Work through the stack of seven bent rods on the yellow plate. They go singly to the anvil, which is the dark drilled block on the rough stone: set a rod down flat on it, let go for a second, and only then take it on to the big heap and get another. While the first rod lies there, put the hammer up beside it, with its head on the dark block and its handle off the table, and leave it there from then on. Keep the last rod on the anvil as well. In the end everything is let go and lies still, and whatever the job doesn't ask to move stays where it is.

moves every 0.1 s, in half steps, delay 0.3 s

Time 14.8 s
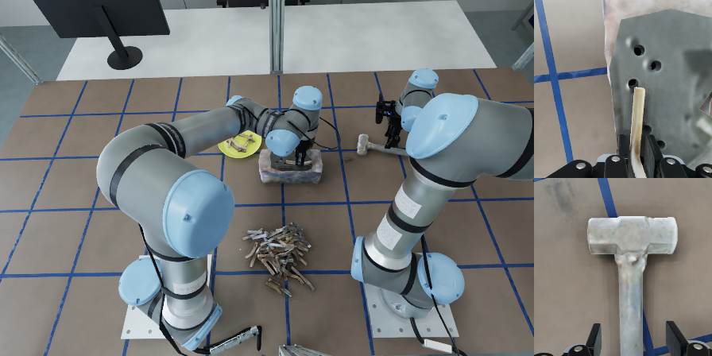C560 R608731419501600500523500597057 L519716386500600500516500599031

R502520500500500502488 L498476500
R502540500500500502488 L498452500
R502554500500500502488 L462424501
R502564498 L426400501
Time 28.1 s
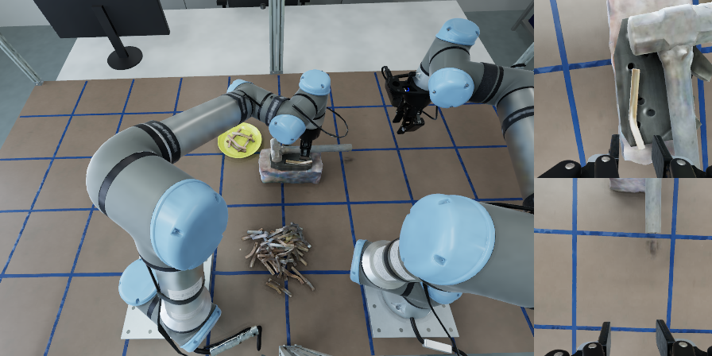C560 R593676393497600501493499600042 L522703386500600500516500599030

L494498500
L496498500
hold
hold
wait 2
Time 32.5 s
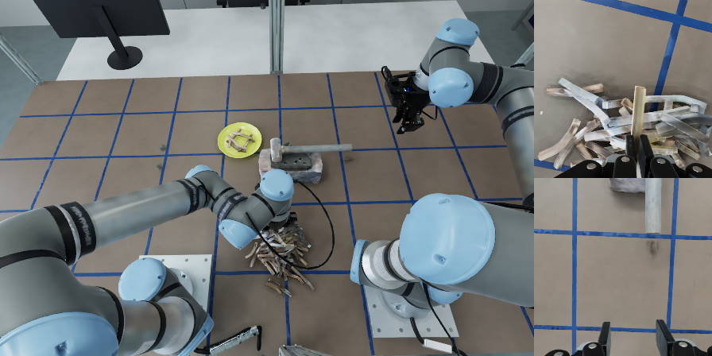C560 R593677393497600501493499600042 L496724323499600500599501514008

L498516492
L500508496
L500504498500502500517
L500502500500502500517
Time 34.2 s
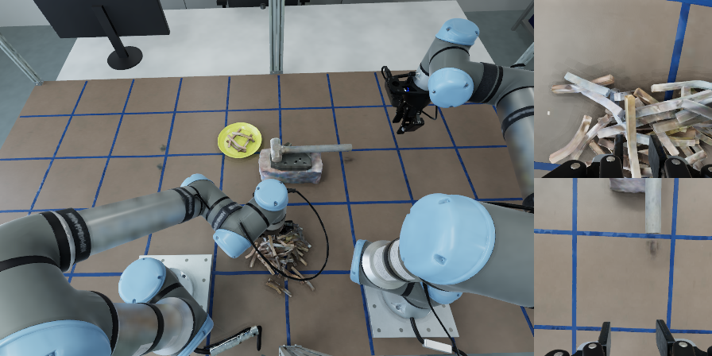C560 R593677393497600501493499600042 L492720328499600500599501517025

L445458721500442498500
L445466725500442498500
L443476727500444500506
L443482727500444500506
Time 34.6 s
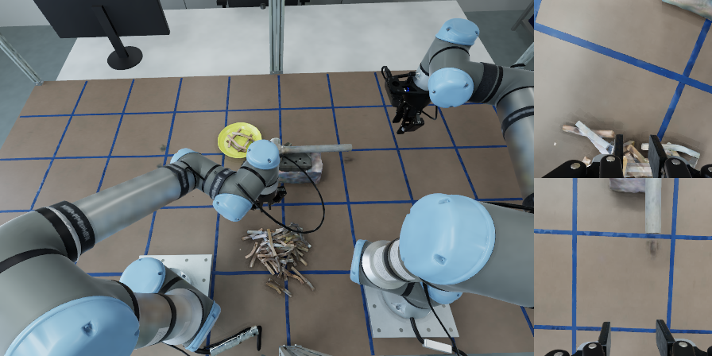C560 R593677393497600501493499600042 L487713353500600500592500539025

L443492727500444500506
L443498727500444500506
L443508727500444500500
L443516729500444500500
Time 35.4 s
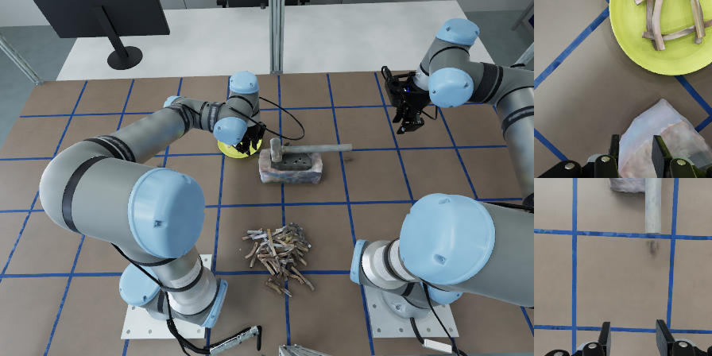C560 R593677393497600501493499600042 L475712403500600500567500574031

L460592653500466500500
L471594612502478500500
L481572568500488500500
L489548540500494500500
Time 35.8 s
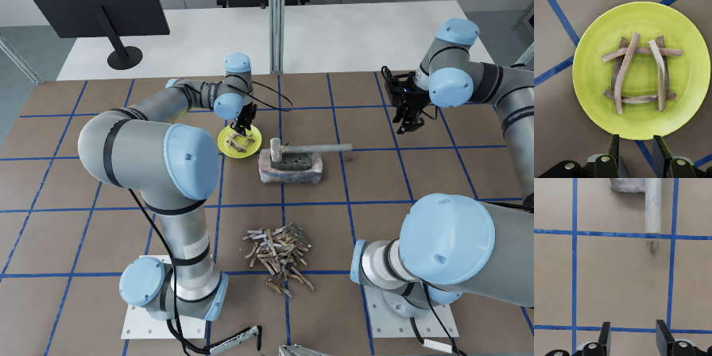C560 R593677393497600501493499600042 L469719428499600500550501586031

L494526520
L496512512
L498506506
L498502504
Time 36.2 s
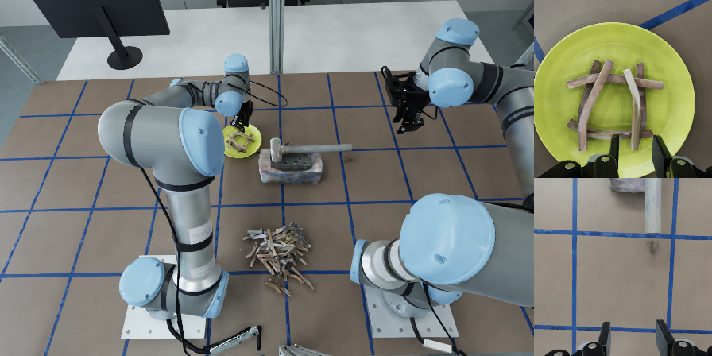C560 R593677393497600501493499600042 L467728436499600499546501589031

L498500504
hold
hold
hold
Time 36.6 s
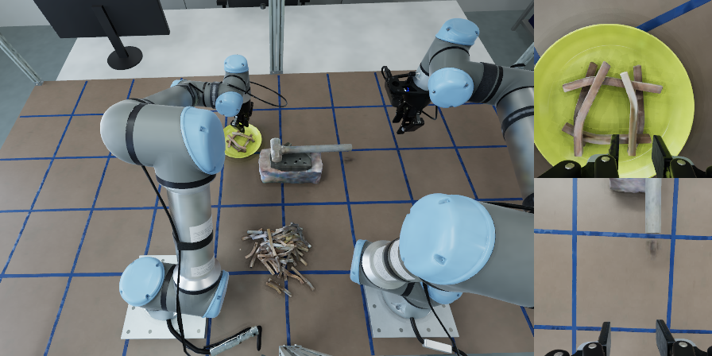C560 R593677393497600501493499600042 L467729436499600499546501589031

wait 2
L492516502
L484532506500498500500
L482550506
L480564506
L484564504
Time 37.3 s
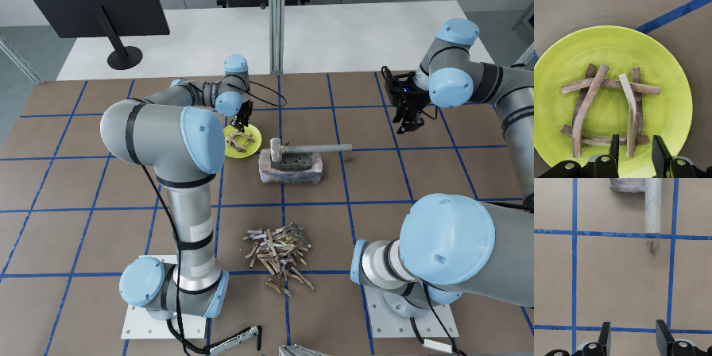C560 R593677393497600501493499600042 L466729437500600500545500589031

L490558502
L494544500
L498530498
L498518498
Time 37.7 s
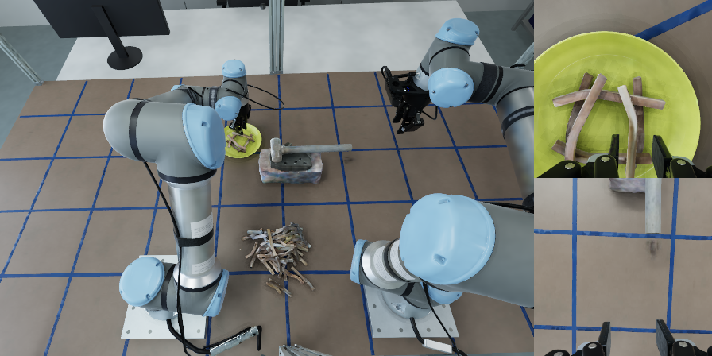C560 R593677393497600501493499600042 L464736438500600500545500589031

L500510498
L500508498500500500470
L500504498500500500470
L500504498500500500470
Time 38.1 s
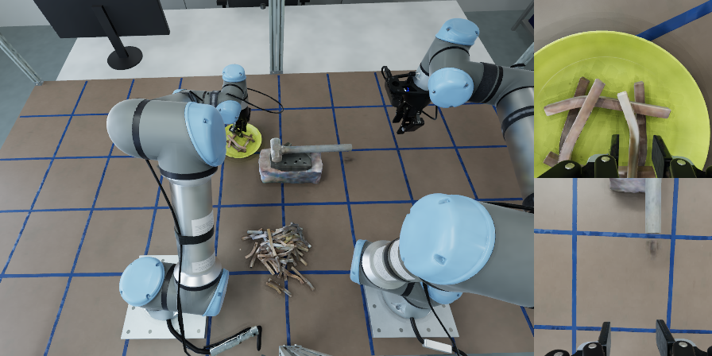C560 R593677393497600501493499600042 L464739438500600500545500589031

hold
L500500500500500500485
L500498500500500500493
L500498500500500500493
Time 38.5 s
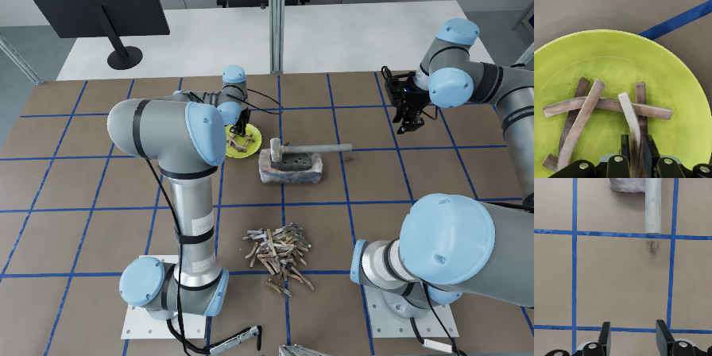C560 R593677393497600501493499600042 L464740438500600500545500589008

L500474498500500500493
L502450498
L518402482500496500493
L534358472502494498493
L559330451502490498493
L579316433502486498493
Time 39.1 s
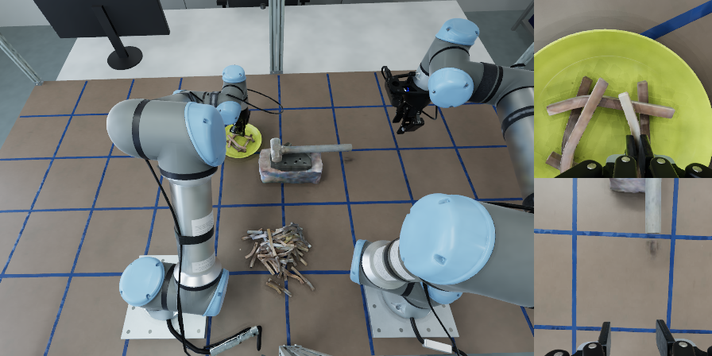C560 R593677393497600501493499600042 L464737437499600499545501589008

L595314417502484500493
L607316405500482500493
L619326394500482500493
L627334386500480500493
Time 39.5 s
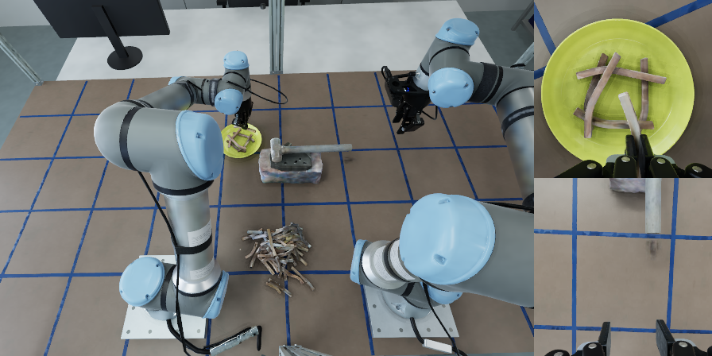C560 R593677393497600501493499600042 L472715430500600500540500592008

L634350378502480500493
L642362370502478500493
L652394362502478500493
L658420356502476500493
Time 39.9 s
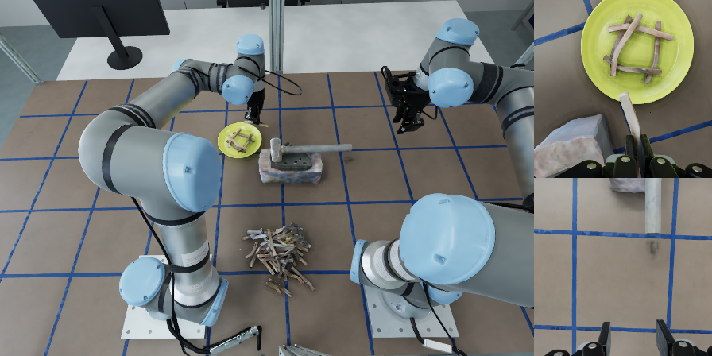C560 R593677393497600501493499600042 L485698419500600499533501594008

L652486360500476500493
L644542368500478500493
L615606394500484500493
L587652419500488500493
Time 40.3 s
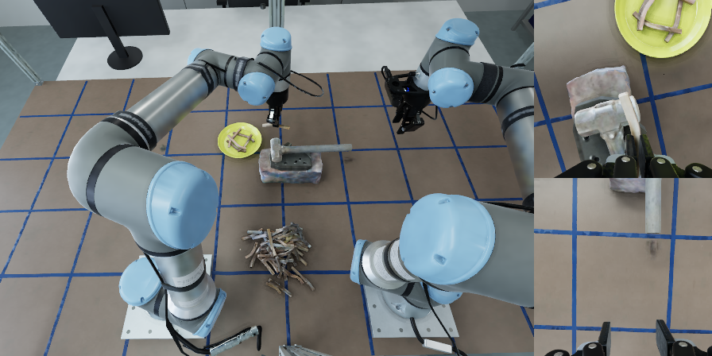C560 R593677393497600501493499600042 L505687400500600500523500597008

L555658447500494500493
L534648468
L518618482
L510592490
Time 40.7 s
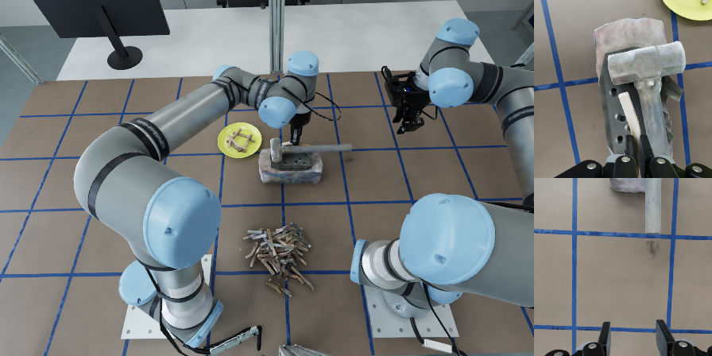C560 R593677393497600501493499600042 L517699390500600500517500598008

L506560494
L504536496
L502518498
L502508500
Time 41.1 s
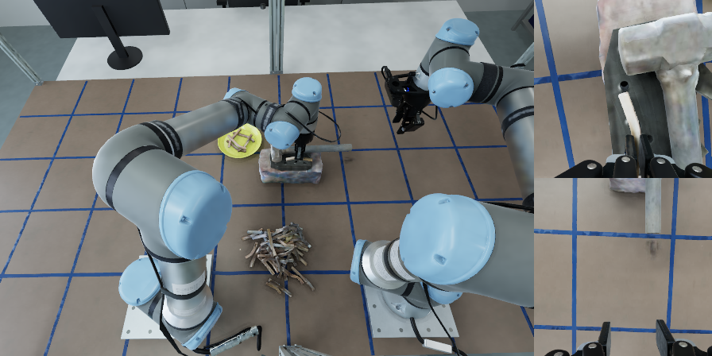C560 R593677393497600501493499600042 L519713388500600499517500599008

L500504500502500500523
L500500500500500500523
L500500500500500500523
L500500500500500500523
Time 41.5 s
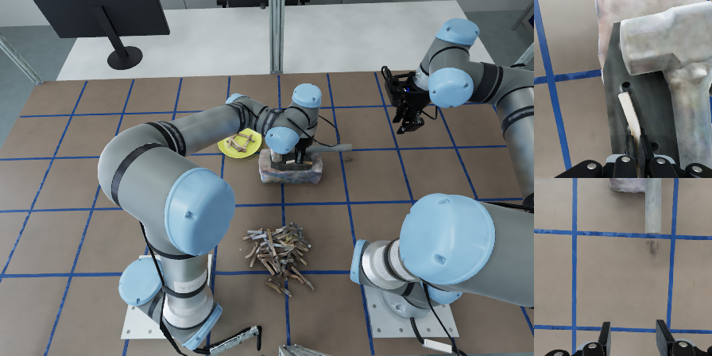C560 R593677393497600501493499600042 L519716388500600500517500599008

L500498500500500500512
hold
hold
hold
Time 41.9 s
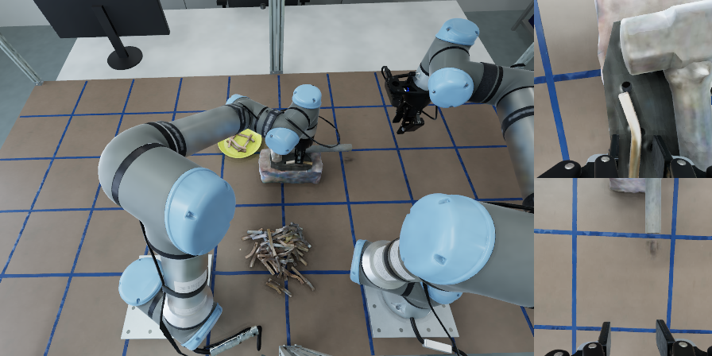C560 R593677393497600501493499600042 L519716388500600500517500599031

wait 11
L500502500500500500470
L500502500500500500470
L500502500500500500470
hold
L500502500500500500485
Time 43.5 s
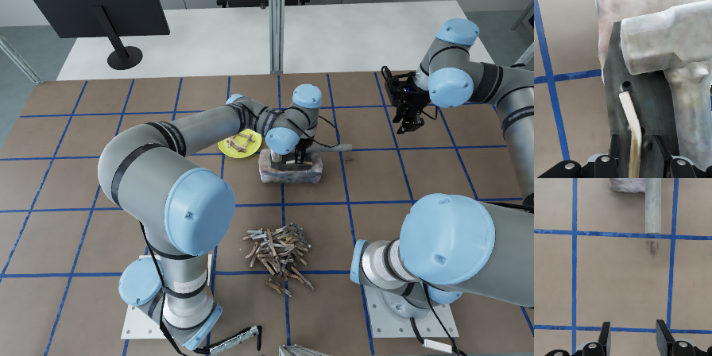C560 R593677393497600501493499600042 L519716388500600500517500599030

L500502500500500500493
L500502500500500500493
L498502500500500500493
hold
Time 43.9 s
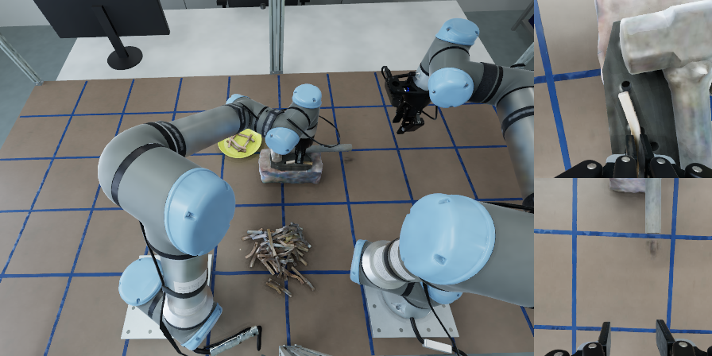C560 R593677393497600501493499600042 L519716388500600500517500599008

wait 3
L498480500
L498458498
L498414486500506500493
L498370478500514500493
L493360438500542500493
L489362400500568500493
L484404360500592500493
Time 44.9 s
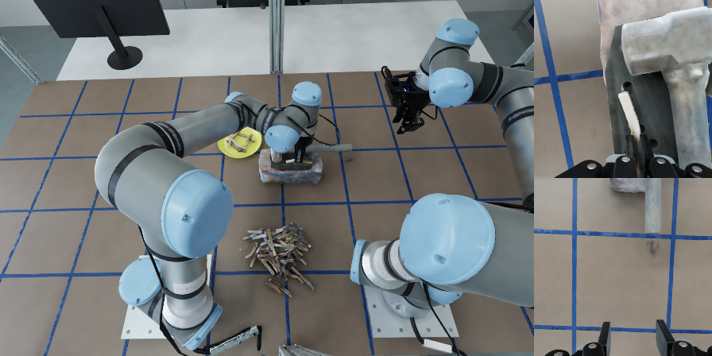C560 R593677393497600501493499600042 L518708387500600500519500598008

L480444332502608500493
L476494314500614500493
L473530306500618500493
L473558306500616500493
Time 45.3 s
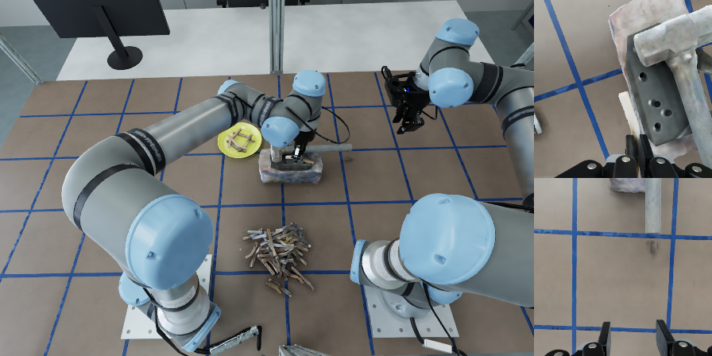C560 R593677393497600501493499600042 L517696375500600500545500589007

L473578308500614500493
L476594312500612500493
L476604314502608500493
L476614322502606500493
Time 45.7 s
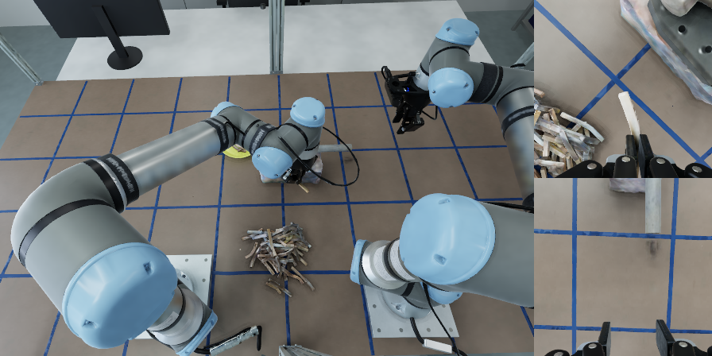C560 R593677393497600501493499600042 L514702349500600500585500553007

L476620328500602500493
L480614354500582500493
L482604380500562500493
L489584418500540498493
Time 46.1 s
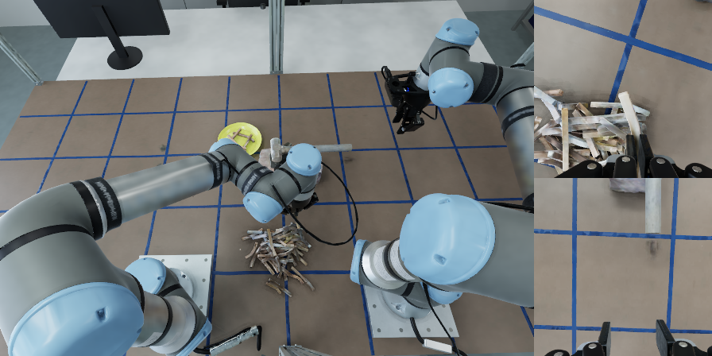C560 R593677393497600501493499600042 L511715328499600500599501511007

L491570450500522500493
L496548472500512500493
L498530486
L500516492
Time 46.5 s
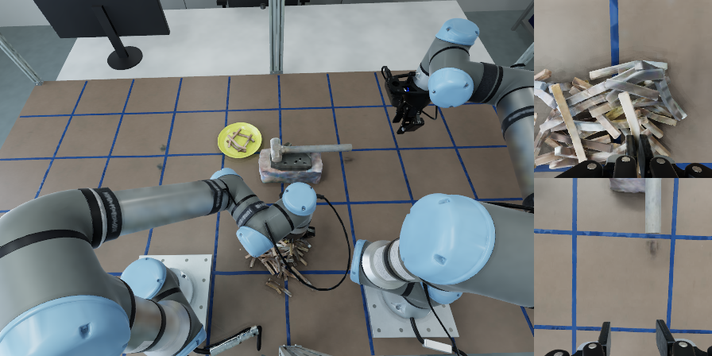C560 R593677393497600501493499600042 L509725317500600500600500492007

L500508496
L502504498500500500517
L502502498500500500517
L502500500500500500517
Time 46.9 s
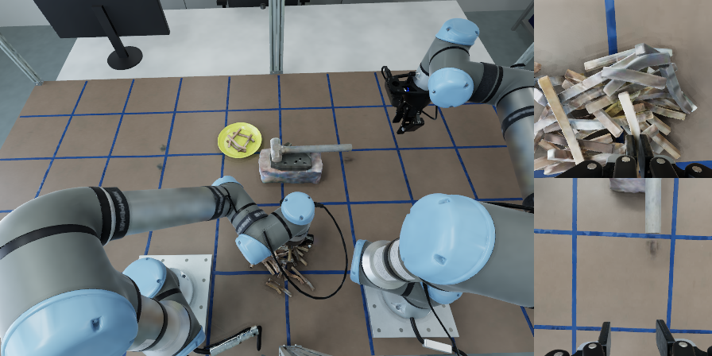C560 R593677393497600501493499600042 L509729315500600500599500489007

L500498500500500500517
L500498500500500498507
hold
hold
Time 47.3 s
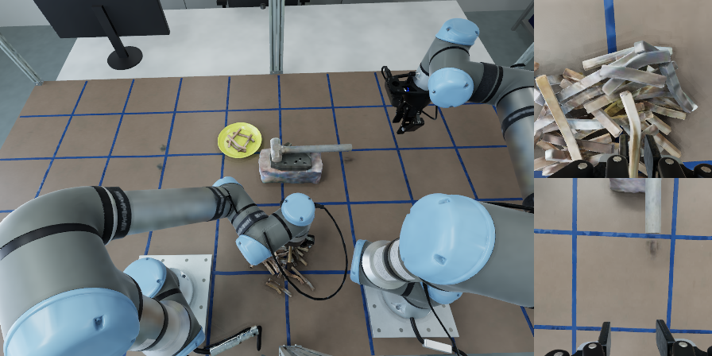C560 R593677393497600501493499600042 L509729315500600500599500489024

hold
hold
hold
hold
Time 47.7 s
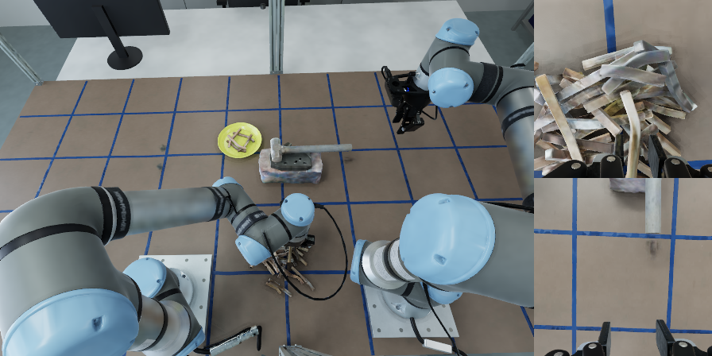C560 R593677393497600501493499600042 L509729315500600500599500489024

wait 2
L500478502
L498454504
L481424540500490502500
L465398578500482502500
L444402623500472500500
L426410657500464500500
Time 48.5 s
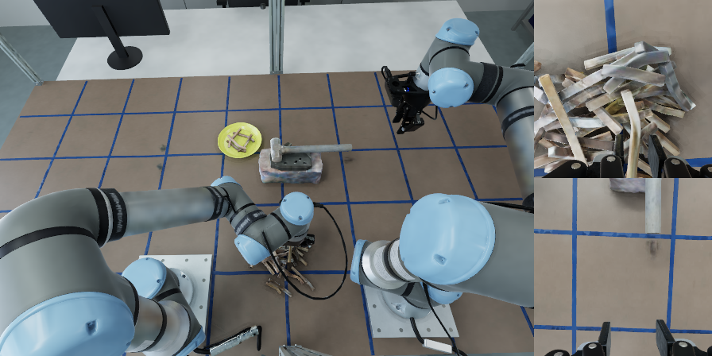C560 R593677393497600501493499600042 L509726316500600500599500489024

L414430679500460500500
L409446693500458500500
L405462701500456500500
L401474705500456500500
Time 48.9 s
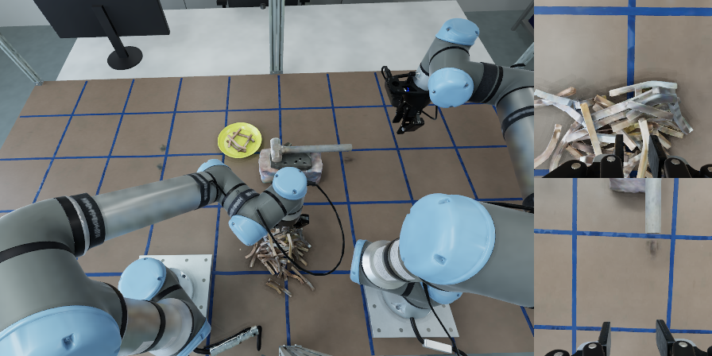C560 R593677393497600501493499600042 L502715331500600500600500501024

L401486707500456500505
L399496709500456500505
L399504709500458500506
L399510709500458500506
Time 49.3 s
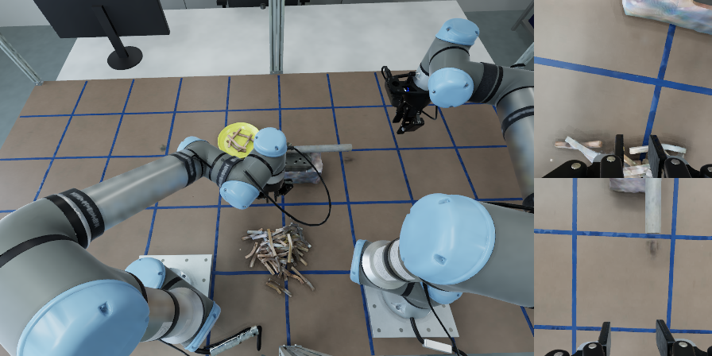C560 R593677393497600501493499600042 L489710358500600500598500522024

L399518709500458500500
L401526709500458500500
L401536709500458500500
L401546707500458500500
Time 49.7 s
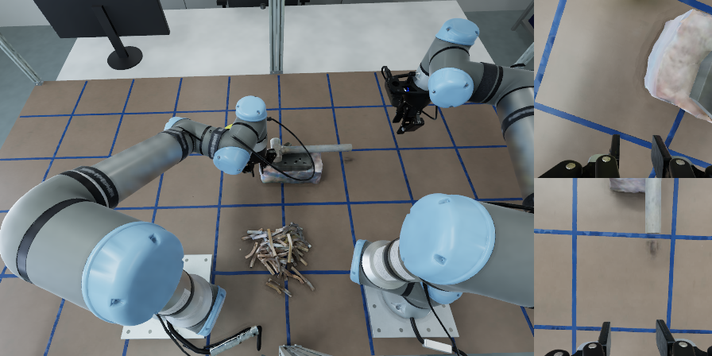C560 R593677393497600501493499600042 L478711383500600500592500539030

L407564699500460500500
L410578689500462500500
L430586649500472500500
L447588611500482500500
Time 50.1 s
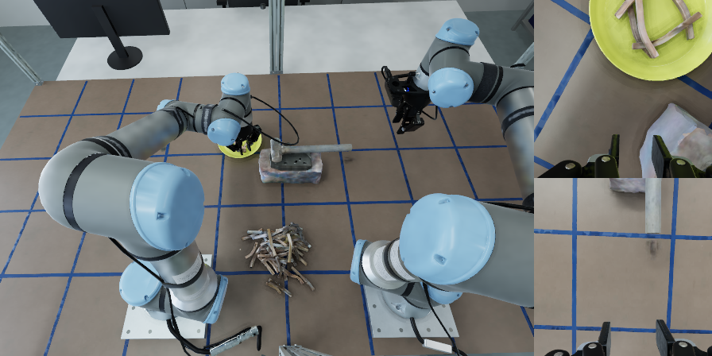C560 R593677393497600501493499600042 L466716407500600500584500554030

L467566568500490500500
L481546540
L490526520
L496514510
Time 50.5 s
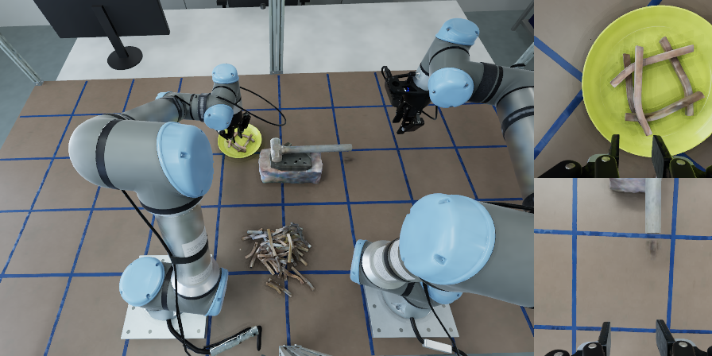C560 R593677393497600501493499600042 L459726422500600500579500561030

L498506506
L500502504
hold
hold
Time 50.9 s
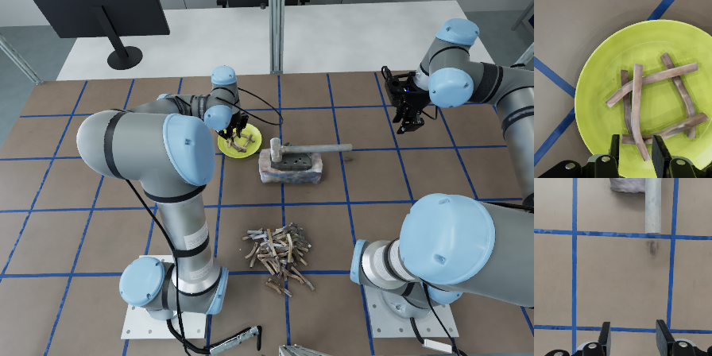C560 R593677393497600501493499600042 L458728424500600500578500562030

hold
hold
hold
hold
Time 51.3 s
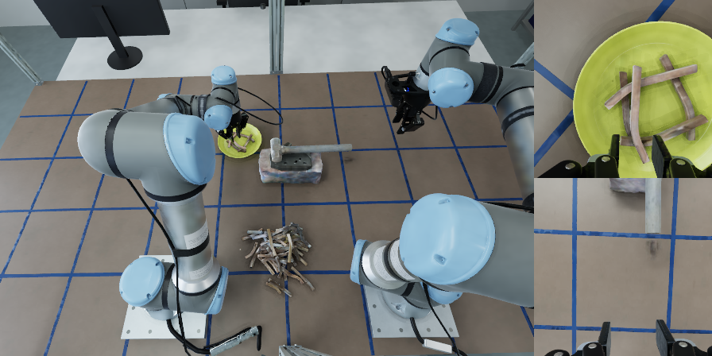C560 R593677393497600501493499600042 L458729424500600500578500562030

L496518504
L492534510500498500500
L490552514
L488562516
L492562512
L494558506
L496542504
L498528500
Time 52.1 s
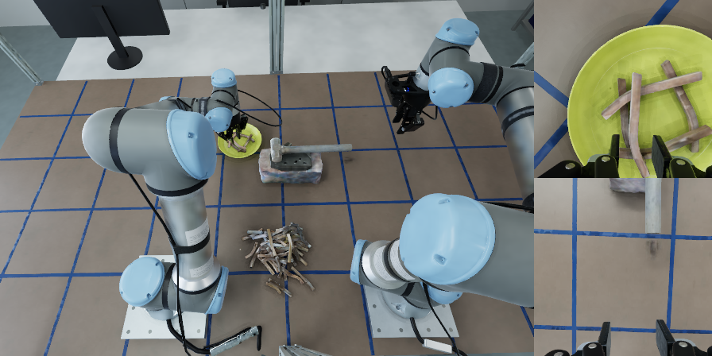C560 R593677393497600501493499600042 L457734426500600500578500563030

L498518500
L498510498
L498506498500500500470
L498504498500500500470
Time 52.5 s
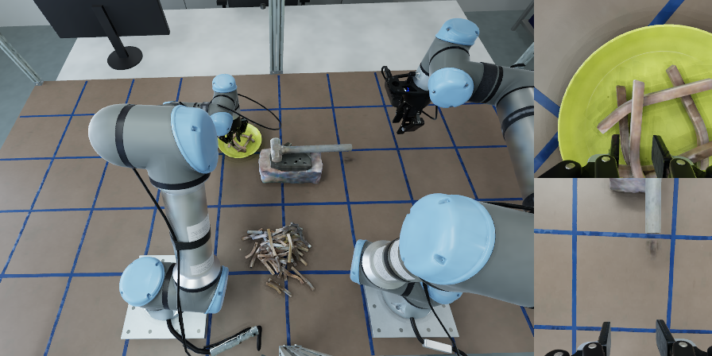C560 R593677393497600501493499600042 L457739427500600500578500563030

L500504498500500500470
hold
L500502500500500500485
L500500500500500500492
